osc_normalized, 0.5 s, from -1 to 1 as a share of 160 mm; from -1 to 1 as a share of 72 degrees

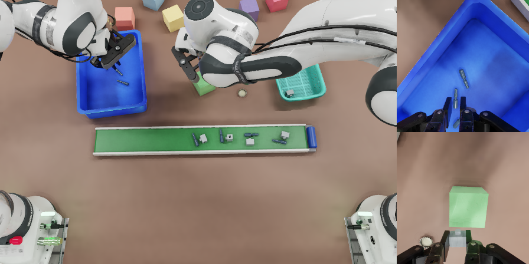R 464 -34 97, 9 -13 -99, 86 51 2, 23. L 492 295 105, 1 -2 -100, -74 67 -2, 13. Camera -86 0 1038, 34 2 -94, 0 -100 -2

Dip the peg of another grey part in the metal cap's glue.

[-0.027, 0.076, -0.088, 0.002, -0.004, 0.067, 1.00, 0.229, 0.269, -0.283, -0.001, 0.004, -0.368, 0.68]
